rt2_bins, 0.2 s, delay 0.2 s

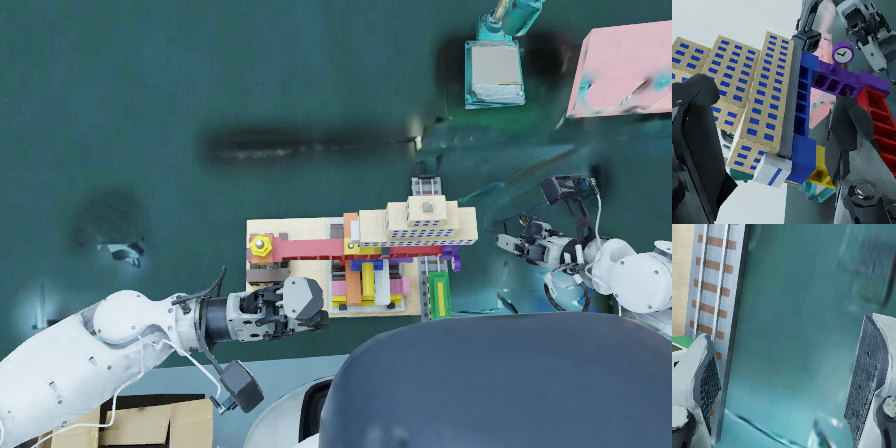R 379 -265 95, 47 50 -73, 15 -86 -49, 59. L 261 68 289, 1 -100 9, -37 -9 -93, 43. Camera 170 52 1050, 26 -2 -97, -7 -100 0

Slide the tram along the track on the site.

0 128 128 128 128 128 128 130 128 128 128 128 128 128 164
